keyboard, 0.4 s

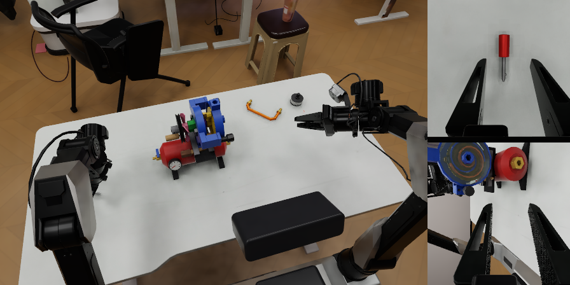R 245 617 496, -88 38 27, 43 89 16, 34. L -372 748 362, -50 87 6, 8 -3 100, 41. Camera 805, 0 82 57, 100 0 0

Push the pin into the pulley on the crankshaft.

R> x1 L> x1
